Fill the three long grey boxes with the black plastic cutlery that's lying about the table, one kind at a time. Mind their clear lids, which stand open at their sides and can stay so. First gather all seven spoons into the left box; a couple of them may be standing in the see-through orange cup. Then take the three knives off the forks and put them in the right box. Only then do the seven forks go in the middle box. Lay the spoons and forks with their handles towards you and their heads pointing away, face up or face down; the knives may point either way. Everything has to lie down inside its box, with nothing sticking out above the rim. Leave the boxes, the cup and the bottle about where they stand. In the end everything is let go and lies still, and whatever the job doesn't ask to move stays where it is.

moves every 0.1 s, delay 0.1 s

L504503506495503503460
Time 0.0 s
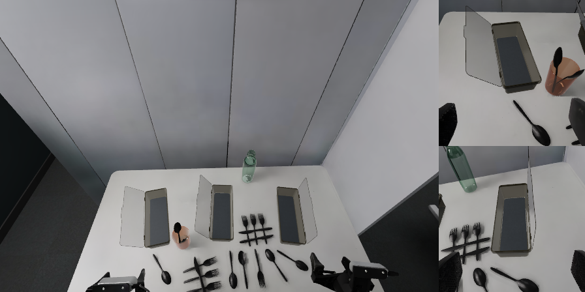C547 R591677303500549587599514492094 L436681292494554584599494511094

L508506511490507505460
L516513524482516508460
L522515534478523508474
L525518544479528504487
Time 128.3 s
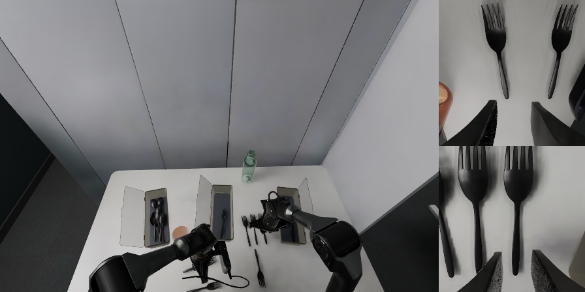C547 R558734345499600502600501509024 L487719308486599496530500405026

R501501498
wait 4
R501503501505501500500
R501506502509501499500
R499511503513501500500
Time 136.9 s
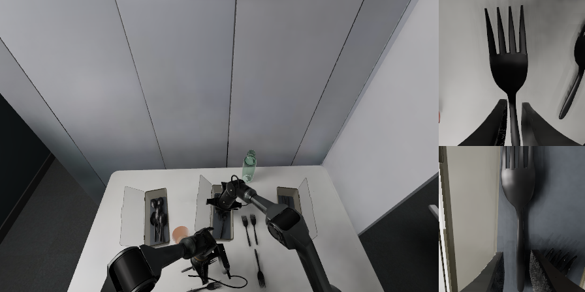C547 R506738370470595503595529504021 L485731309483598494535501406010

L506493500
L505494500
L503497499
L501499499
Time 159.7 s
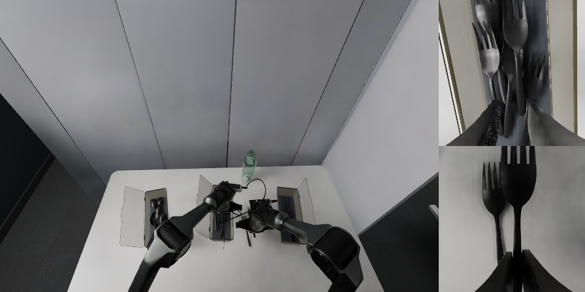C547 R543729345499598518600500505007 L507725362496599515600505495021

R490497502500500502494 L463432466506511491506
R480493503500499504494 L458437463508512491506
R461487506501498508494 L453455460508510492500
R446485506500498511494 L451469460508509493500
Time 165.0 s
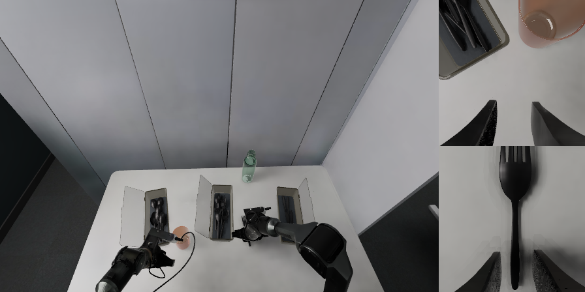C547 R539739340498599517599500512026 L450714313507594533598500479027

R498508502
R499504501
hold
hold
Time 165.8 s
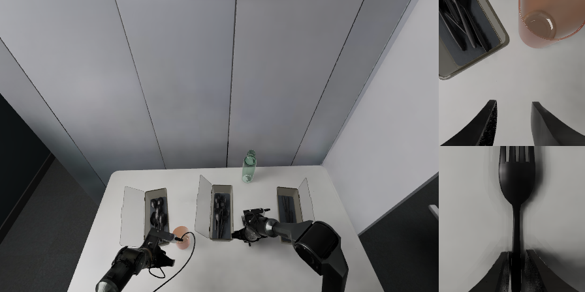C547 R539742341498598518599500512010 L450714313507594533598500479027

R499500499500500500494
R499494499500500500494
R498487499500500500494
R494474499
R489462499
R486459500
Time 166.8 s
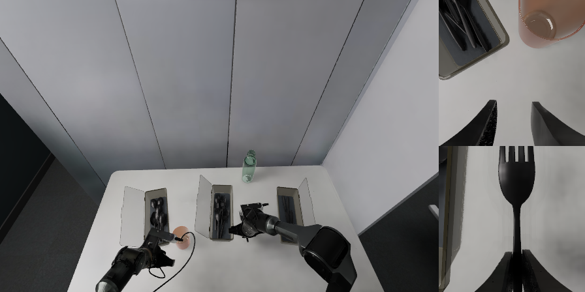C547 R535731342498598518599500511007 L450714313507594533598500479027

R496491499
R496491500
R495491500
R496492500
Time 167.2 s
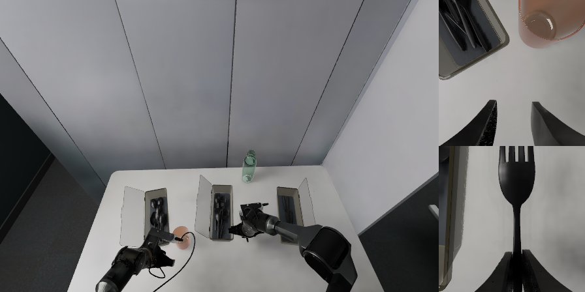C547 R535730341498598518599500511007 L450714313507594533598500479027

R498495500
R499498500
hold
hold
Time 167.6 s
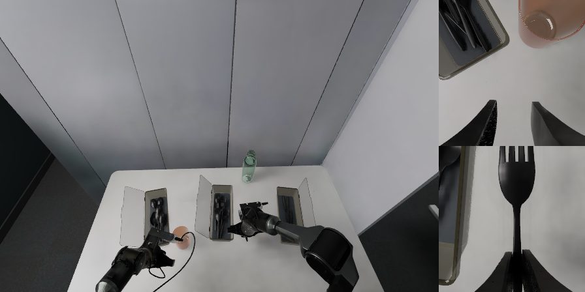C547 R534729341497598518599500512007 L450714313507594533598500479027

hold
R491494504500502502494
R482488507500504503494
R466485510500504503494
R456488510499503503494
R456497508497505502494
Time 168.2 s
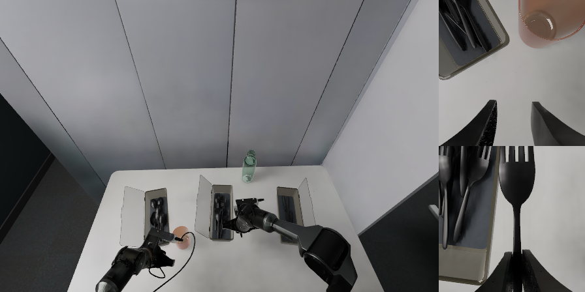C547 R526723344494598520599504510007 L450714313507594533598500479027

R460503506494508501494
R472509505491515501494
R483512505489521501494
R492522504490519501494
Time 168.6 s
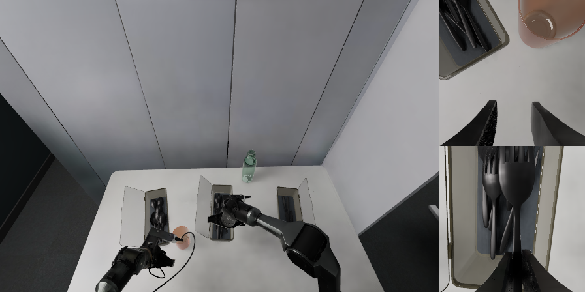C547 R513722347493598516600507501007 L450714313507594533598500479027

R497531503492515500494
R501535503495510499494
R503534503497506499494
R502523505499504500494
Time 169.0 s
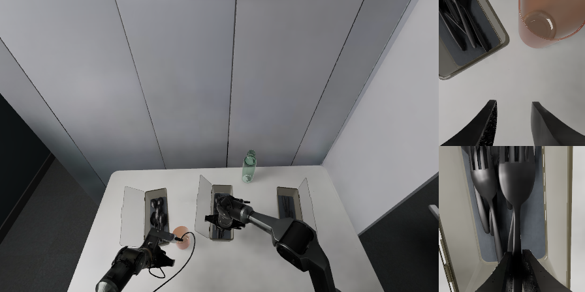C547 R511730346495600508599506487007 L450714313507594533598500479027

R502514504
R503510503500503500516
R504509502500502500516
R504508502500502500512
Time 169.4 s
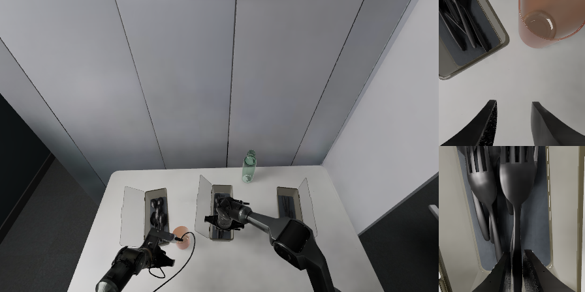C547 R511733347495600508599506485015 L450714313507594533598500479027

R504508502
R504507502
R503505501
R502503500
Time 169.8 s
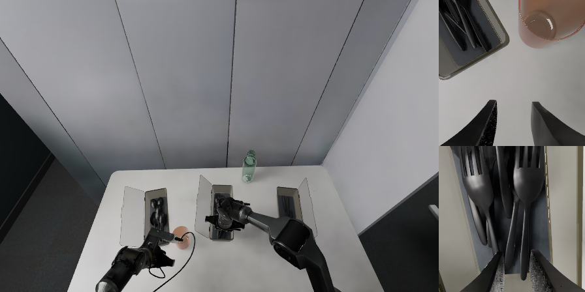C547 R511734347495600509599506484021 L450714313507594533598500479027

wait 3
R500493500
R500485499
R505475498500499500500
R508465497500498500500
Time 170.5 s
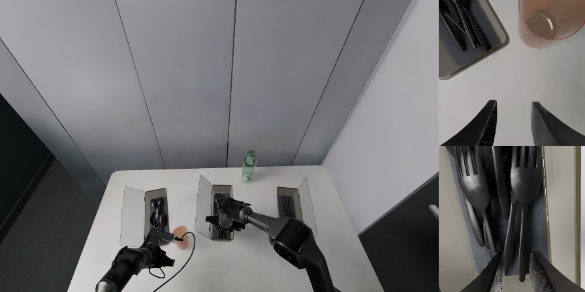C547 R512734347495600508598506484021 L450714313507594533598500479027

R521463492500494500500
R532467487500490500500
R550475477501486500528
R563481470501483499528
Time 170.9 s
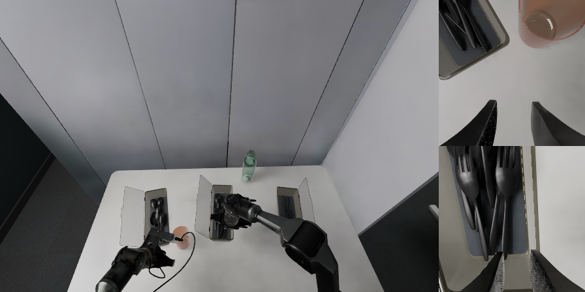C547 R519724345495600508599506489027 L450714313507594533598500479027

R570483467503481500516
R569483468506481502500
R569482468510482502500
R569482468514483502500
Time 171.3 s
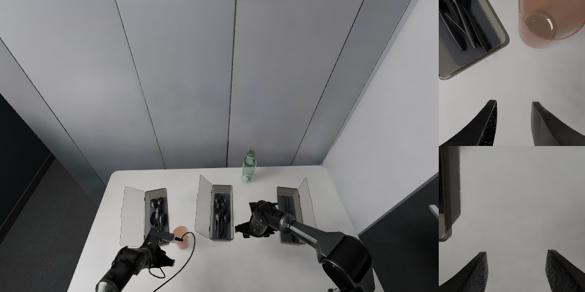C547 R544719334494599509600505508049 L450714313507594533598500479027

R565485470517484501500
R562488471519485499500
R549492479517488498500
R537494485515491497500
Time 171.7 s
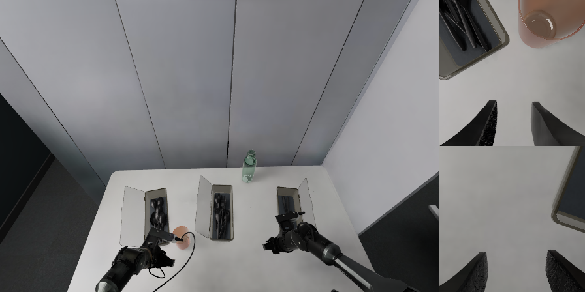C547 R566715323489597523597505523049 L450714313507594533598500479027

R520495494510494498500
R509495499506496499500
R502496502504497499500
R500496503503498500500
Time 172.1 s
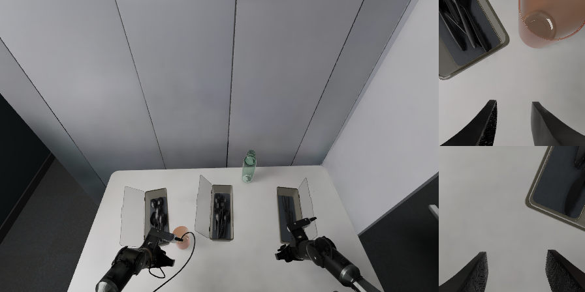C547 R573714320489595530596502528049 L450714313507594533598500479027

R499497502
R499497502
R499497502
R500498501
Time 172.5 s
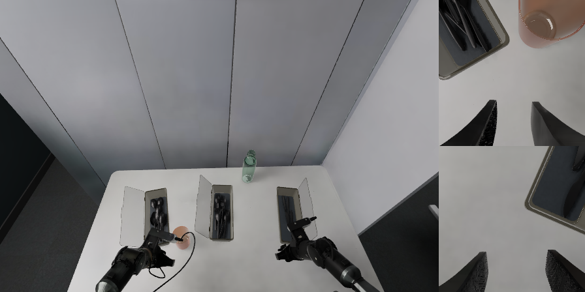C547 R573714321489594532596501529049 L450714313507594533598500479027

hold
hold
hold
hold
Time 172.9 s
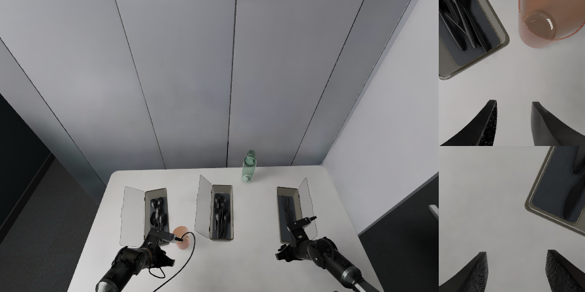C547 R573714321489594532595501530049 L450714313507594533598500479027

hold
hold
hold
hold
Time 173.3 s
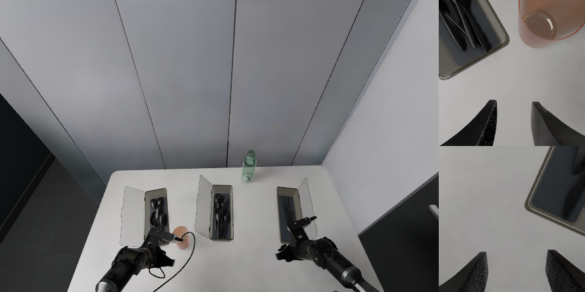C547 R573714321489594532595501530049 L450714313507594533598500479027

hold
hold
hold
hold
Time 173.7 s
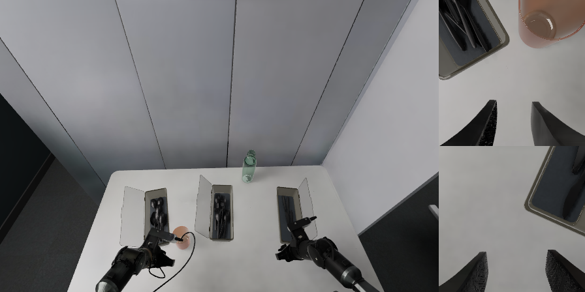C547 R573714321489594532595501530049 L450714313507594533598500479027

hold
hold
hold
hold
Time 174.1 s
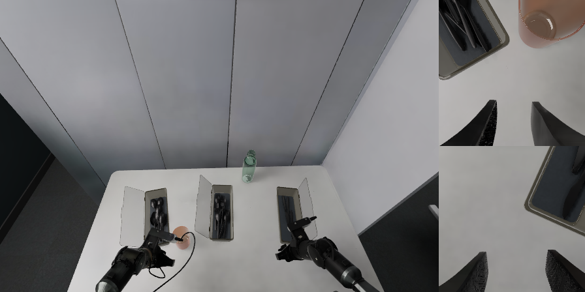C547 R573714321489594532595501530049 L450714313507594533598500479027

done
